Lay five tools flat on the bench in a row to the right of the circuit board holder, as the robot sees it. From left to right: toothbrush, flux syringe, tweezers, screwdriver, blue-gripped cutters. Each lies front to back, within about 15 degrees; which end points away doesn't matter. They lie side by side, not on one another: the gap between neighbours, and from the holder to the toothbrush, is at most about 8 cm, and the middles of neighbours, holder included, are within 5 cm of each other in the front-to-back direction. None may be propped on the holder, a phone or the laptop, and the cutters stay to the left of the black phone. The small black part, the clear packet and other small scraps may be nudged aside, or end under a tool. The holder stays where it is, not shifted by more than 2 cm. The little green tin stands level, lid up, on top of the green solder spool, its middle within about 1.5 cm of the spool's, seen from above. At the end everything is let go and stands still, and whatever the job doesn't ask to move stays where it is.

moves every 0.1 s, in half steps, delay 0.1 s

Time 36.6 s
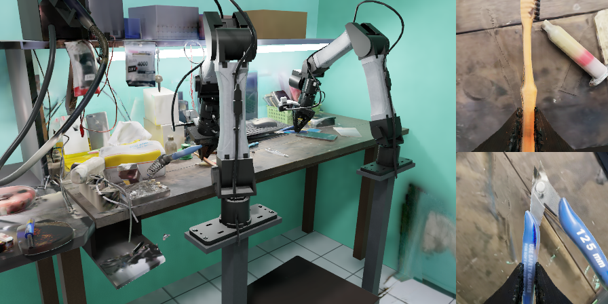C517 R565590602475597499495500600012 L481590518485594530588499548012

R501496476499542499490 L573500526500494500490
R501490473501550499490 L580500527499490501490
R497478477508554500490 L572506520496486501490
R496476485510556498490 L568510516493484502490
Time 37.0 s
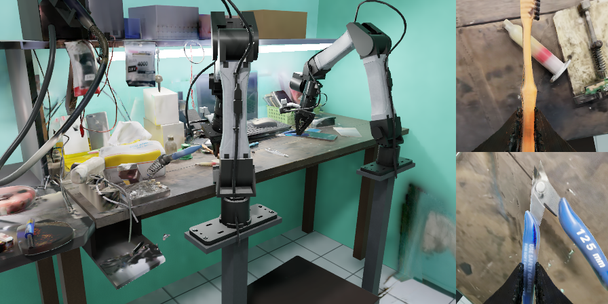C517 R566591597475597498514505599012 L494589524486593533588497548012

R500482489510560498490 L563510519493484502490
R503488489508560497490 L563510524492484503490
R504490487510560496490 L558510529493484504490
R503490489510560496490 L557510533493484504490
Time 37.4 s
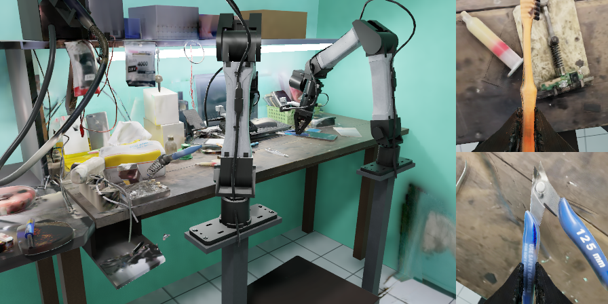C517 R565590592477597504538506592012 L506588530485594532586496551012

R503488489511562497490 L549510536493484504490
R506490491513562498490 L544510540492484506490
R506494491513562498490 L539512543490486504490
R506496494513562498490 L537514545489486506490
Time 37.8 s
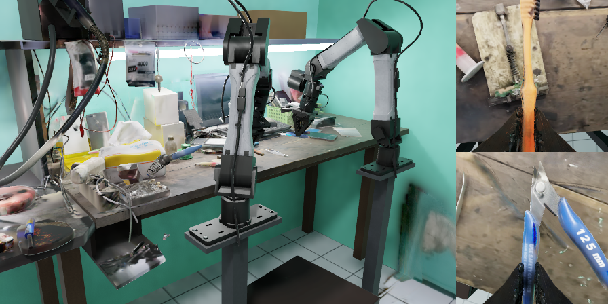C517 R565590587479598508559506580012 L516587540484593533583494556012

R504502499514562497490 L533522543489488506490
R506504500514564497490 L532528542487488507490
R507518504514556497490 L525548532487490507490
R507528507516548498490 L520564525489492509490
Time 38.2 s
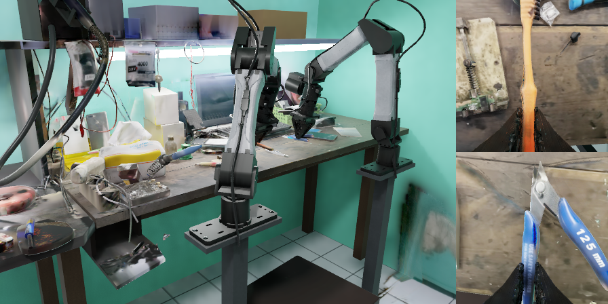C517 R565593583485598513579505561012 L524589553484593532580493560012

R506538514516536498490 L507576504489494509490
R505542518516524498490 L500576494489496509490
R502538521516516498490 L496562493492496509490
R503538520513512496490 L494552494493498507490
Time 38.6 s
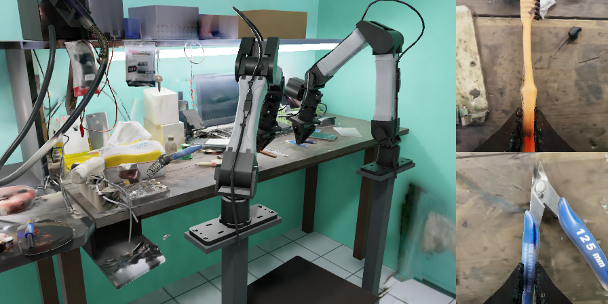C517 R565598583484598515584505554012 L525596553482594528578497562012

R505528518513508496490 L496546496496498507490
R505522518513508496490 L496540496497500506490
R507516515511506494490 L496536496497500506490
R509514514510506493490 L496536493497500506490
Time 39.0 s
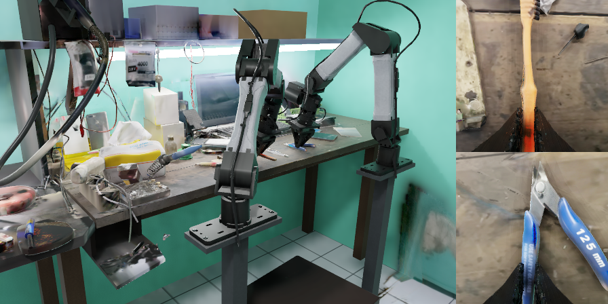C517 R564600584483597517584505553012 L525598553482594528578497562012

R510514513510506493490 L494536492496500507490
R511512511510506493490 L494536489494500506490
R511512511510506493518 L494536489494500506516
R511512511508506491518 L494534489494500506516
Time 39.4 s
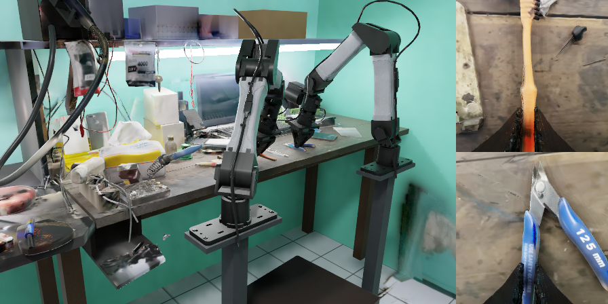C517 R564600584484597517585505553014 L524599553481594528578497562014

R509510508507506493515 L497524492496500504513
R506508506506504494500 L500510497
R506504503
R504502501 L501496501
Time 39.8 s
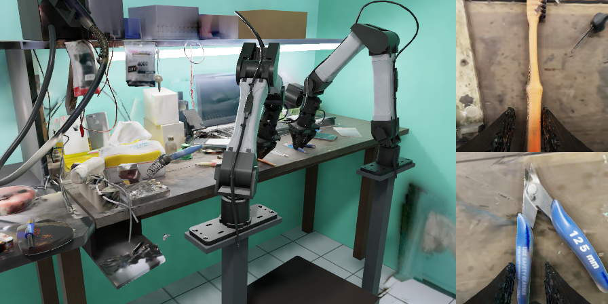C517 R565602585487597521586500551029 L524602552479594526578500562027

R503490500 L500484500
R501478499 L500472500
R500460497 L501456499
R500442497 L503438497
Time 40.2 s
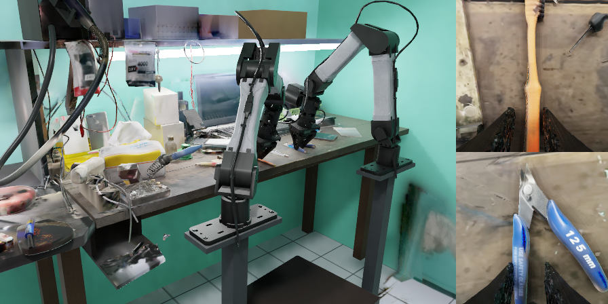C517 R565601585487597522586500551029 L524602552479594526578500562027

R497416500 L504414499
R496396501 L503394497
R477406503500512503500 L483384486503490500500
R465426499497522500500 L463378475504480501500
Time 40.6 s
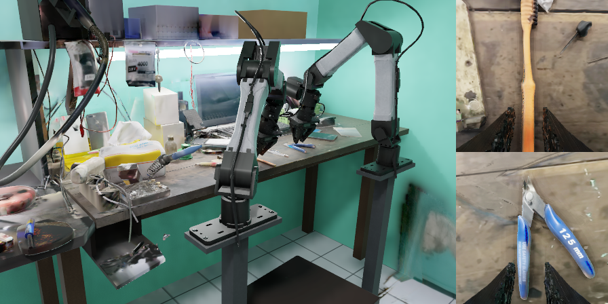C517 R564592587487597523587500550029 L525597553479594526578500563027

R457452495494536497505 L444386466504468501505
R460472492490546496505 L433390466507462501505
R469488492487554493507 L420408467509456503507
R470488493487556493505 L413424466507454504505
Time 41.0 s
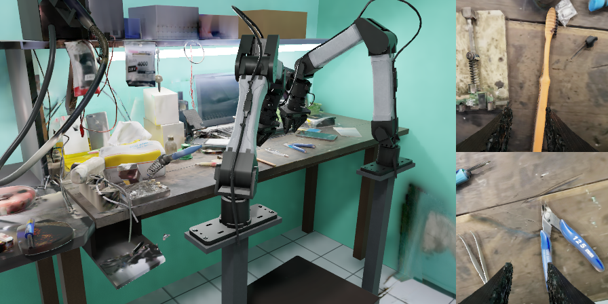C517 R554587587490597523594502534035 L519588549474594523569501573033

R466484498490558496507 L415442462506456503507
R466484498490558496505 L417456456503458503505
R467486496490560496500 L421464452501460504506
R469488495490560493500 L424466455501462504500
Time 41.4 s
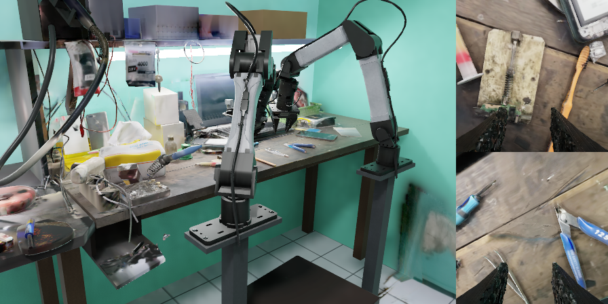C517 R544587589495597522600504504042 L508587546467593519551500586042

R472490492490558493500 L427466457503464503500
R473490491487558493500 L431466459503466503500
R476490490487558493500 L434466461504466504500
R476490490487558493500 L437464464504468504500
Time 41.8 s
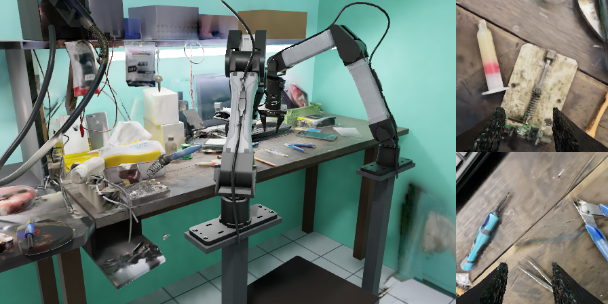C517 R536586590499598520597505477042 L499589543463592513537501593043

R479492488487554493500 L444464466504472504500
R487492485489548492500 L449462470506476503500
R494492483487542490500 L456460471504478501500
R507492482487530490500 L467458479504484501500
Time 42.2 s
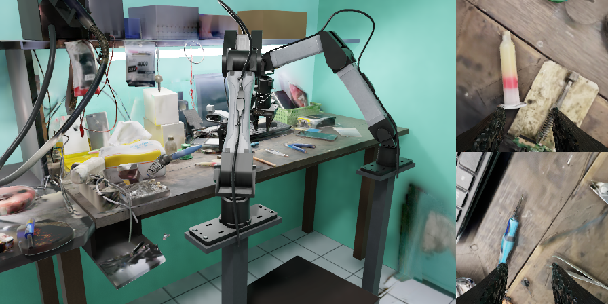C517 R529586591502598518589506456042 L494590540461592510527502596043

R510492481489524492500 L471458481504486501500
R511494480489522492500 L474458481503488503500
R501494482489520492500 L471460478503488503500
R498494482487520493500 L469462478503488503500
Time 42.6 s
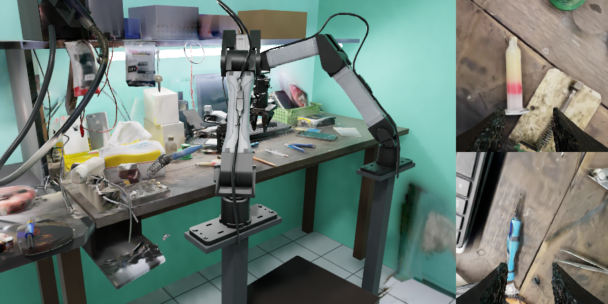C517 R527586591504599517584506446042 L493590540460591509524501597043

R500496480487520493500 L467462476501488501500
R507494479486516492500 L470462476501490501500
R511494477486512492500 L476460479501492501500
R515496476486506492500 L480460481501494501500
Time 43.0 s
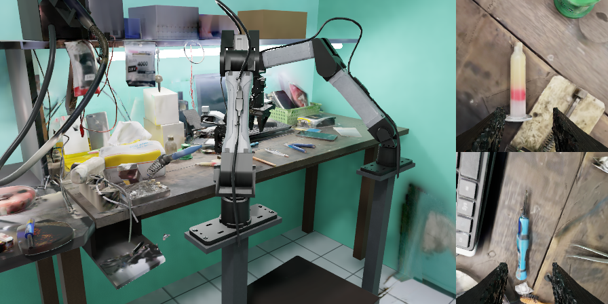C517 R526586592505599516579506440042 L491590539460591508521501598043

R518496473489502492500 L481460482501494501500
R517496474487500493500 L481460482
R515496476487500493500 L481460482
R515496479487500493500 L484464482
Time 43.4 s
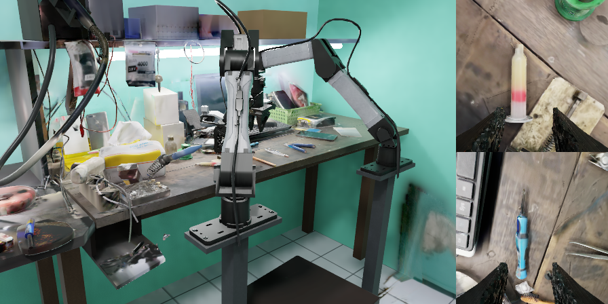C517 R526586591506599514579504439042 L490588539459591509520499598043

R512496484491500494500 L490474485
R510500490494500494500 L496490487
R508502494 L500502492
L501504496
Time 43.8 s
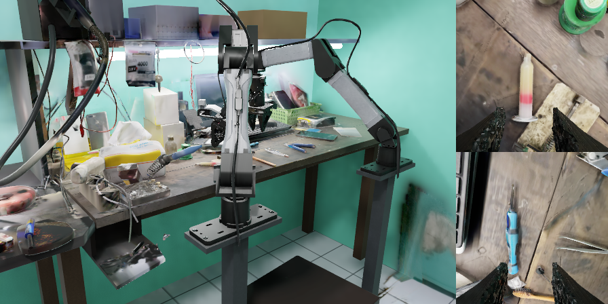C517 R528586589508599510579500439042 L489584537459591508518500598043

L501504501
L501504501
L501504501
L501504501
L501504501
L500504503
L501504501
L501504501
L500504503
R487520513 L497528503
R476540524 L493550504
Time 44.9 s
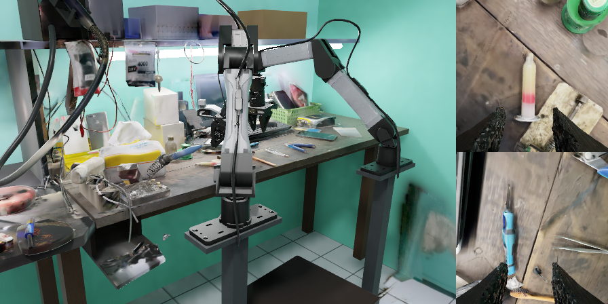C517 R527587589509599510579499439042 L489586536459591507518501598043

R474562527501500501500 L489570506501502499500
R478572529 L485580516
R481562526 L486572523506504500500
R481554523504500507500 L492564526506506500500
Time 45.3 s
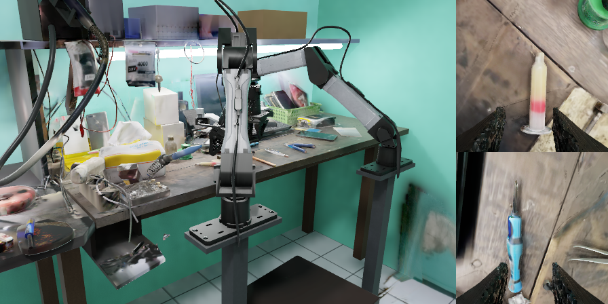C517 R524597591511599509579497439042 L486594535459591506517501599043

R483542520504500507500 L496552524504506499500
R489534517503500506500 L496546521503506500500
R496532513 L496542518
R500530511 L497544514
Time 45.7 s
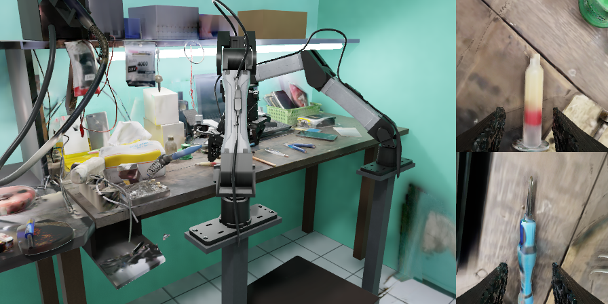C517 R522600592508599510579500439042 L486597536459591508518499598043

R502524510 L497542511
R504520510 L496538510
R506518508 L496534510
R506518508 L496530510
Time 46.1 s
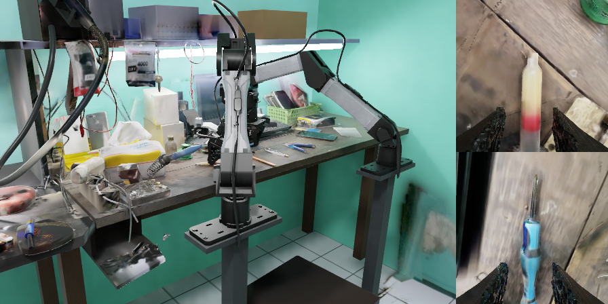C517 R522600592508599511579500439042 L486599536459591508518499598043

R506518508 L497528509
R504514507 L497528509
R501508504501500501466 L499528507497504500466
R500504500501498501466 L499524507499502499466
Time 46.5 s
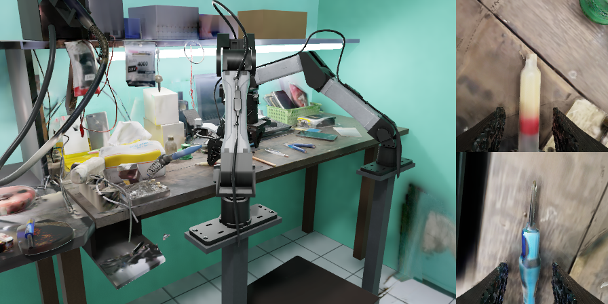C517 R522602593508599511578501438026 L486601537459591508519500598027

R501502499500498500482 L499514504500502500482
R501502499500498500492 L500506503500502500492
R501502499500498500492 L501506501499502499492
R501502499500498500492 L501506501499500499492
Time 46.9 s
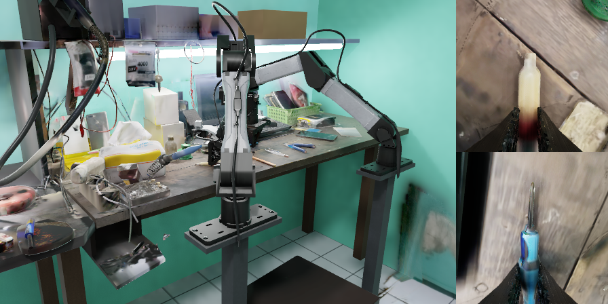C517 R522602594507599511579501438017 L486601537459591508520500598018

L501506501
L501506501
R503490497 L503494503
R501478499 L504482501
R501460499 L506464503
R503442497 L507446501
R511424486 L508428500
R519410477 L511414500
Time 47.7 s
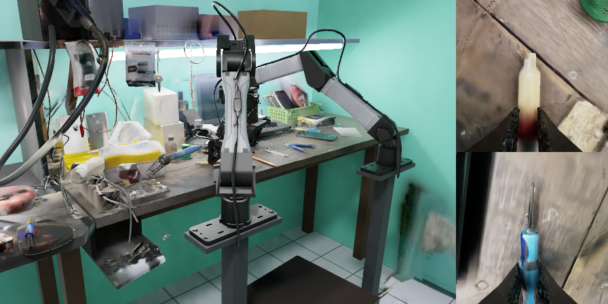C517 R523601593508599511579500439017 L485599537459591507520501598018

R521418476 L511424497
R515420481 L510434496
R508428489 L510444493
R508438491 L511446497
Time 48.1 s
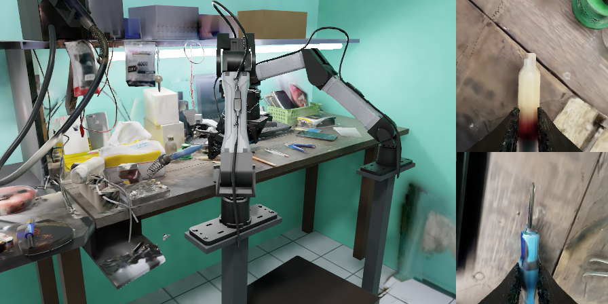C517 R524598592509599510579499439017 L485596537459591505520503598018

R508442491 L511446500507500498490
R507442490 L511446503507500498490
R504446493 L509450503508500500490
R501460496 L507462504507498498490
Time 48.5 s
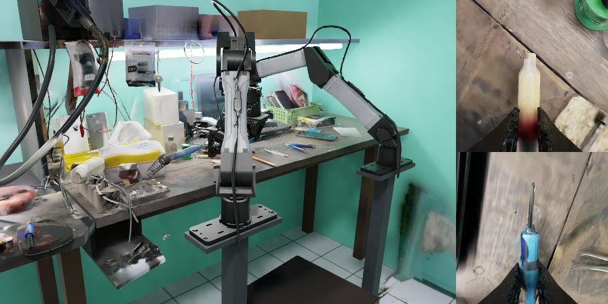C517 R525592591508599510579500439017 L485591537459591507519501598018

R497478497 L507484501
R496494499 L507502498
R493500502 L506510497
R492502503 L504510499
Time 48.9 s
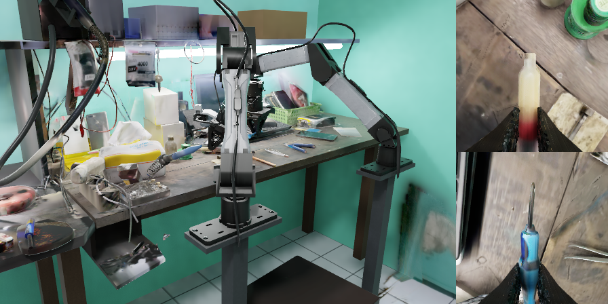C517 R526590591508599510579500439017 L486588537459591508519500598018

R493502502 L503510500
R496504501 L501510499
R496506501 L501510499
R497506503 L501510499
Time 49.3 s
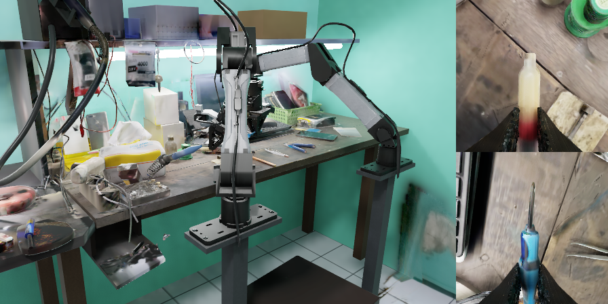C517 R525590591508599511579501438017 L486588537459591508519500598018

R497506503 L500510500
R499506501 L500510500
R499506501 L500508500
R508498497500484500490 L500508500
R518490495501468499490 L500508500
R528482491501454499490 L500508500
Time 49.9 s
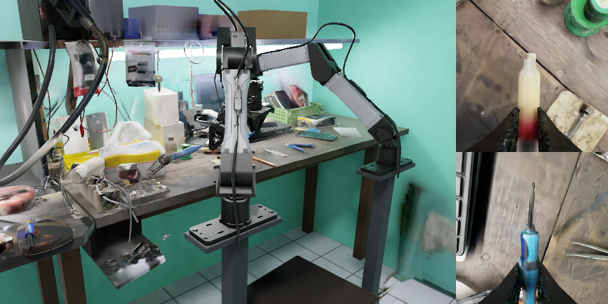C517 R526591590509599510581499441017 L486588537459591508519499598018

R528464491503446503490 L500508500
R524456495504442507490 L500508500
R525462497504440507490 L500508500
R530476498503438506490 L500506500
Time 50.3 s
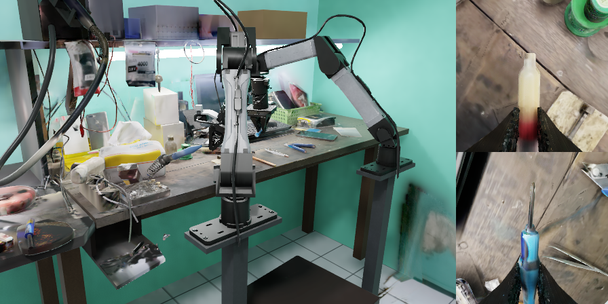C517 R532586587507599511593498463017 L486589537459591508519500598018

R532488495503438506490
R532494495503438506490
R528496497503438508490
R527498501503438508490
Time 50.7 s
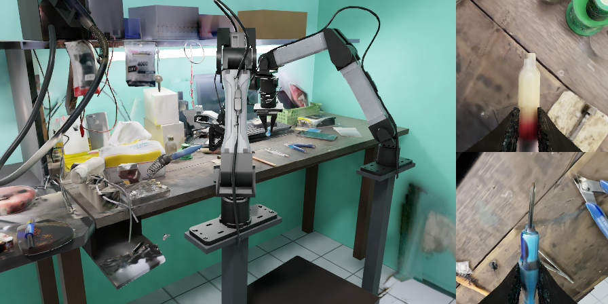C517 R539586584505599512600496494017 L486589537459591507519500598018

R527500501502438510490
R527504498502438510490
R525506497503438511490
R523508497503438511490
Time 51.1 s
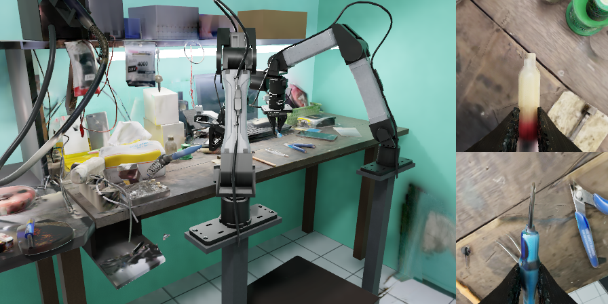C517 R545587582502599511598496518017 L486589537459591507519500598018

R521510498503438511490
R518514498503438511490
R518518498503438511490
R516528498503444511490
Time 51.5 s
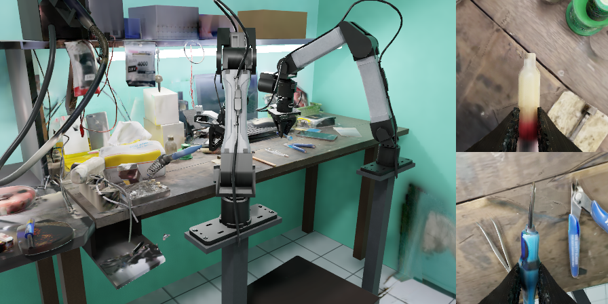C517 R551590580499599510590496544017 L486589537459591507519500598018

R511538500503450511490
R501546504503464511490
R492550509504476513490
R486540512504486513490
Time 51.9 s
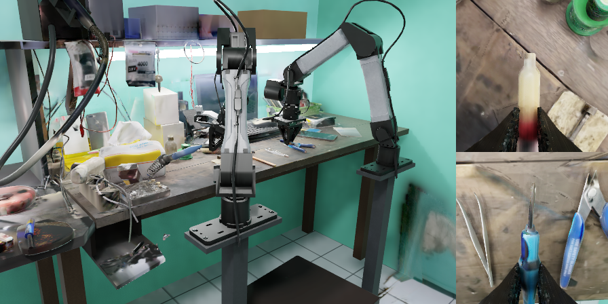C517 R554596578498600509581496559017 L486589537459591507519500598018

R487538510503492511490
R492532509500494508490
R496534504500496506490
R500532503499496504490
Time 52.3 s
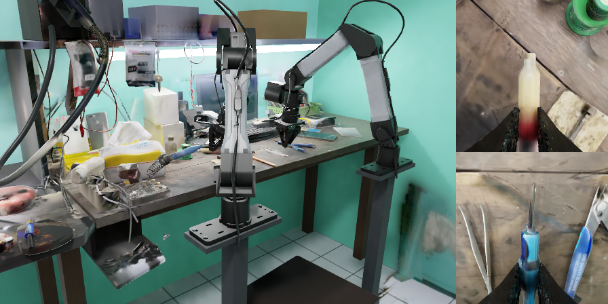C517 R552598580493599512579498561017 L486589537459591507519500598018

R503530500
R503528500
R503526500
R504526499496496501516 L524500512500512500490
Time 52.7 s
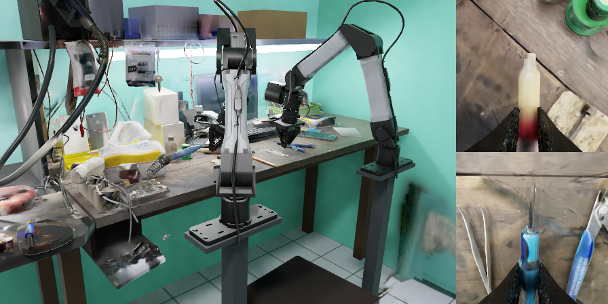C517 R552598580493599512579498561017 L486589537459591508519500598018

R504526499496496501516 L548500525500522500490
R504512499497496500513 L571500536500532500490
R501490499 L579496545503536500490
R499466501 L576486554506538500490
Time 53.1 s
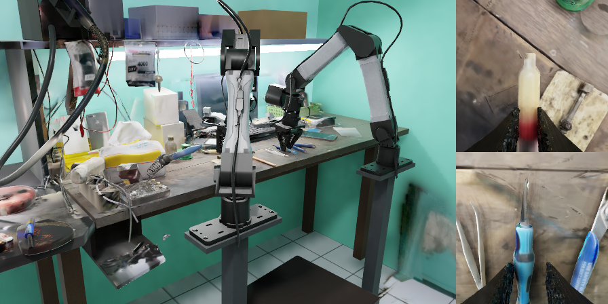C517 R553601580493599511579499562031 L496592539460591511531502595018

R499448501 L570482557506536500490
R494422503 L570480557506536500490
R494400503 L573484554504538499490
R513402510503500506500 L574486550503538500490
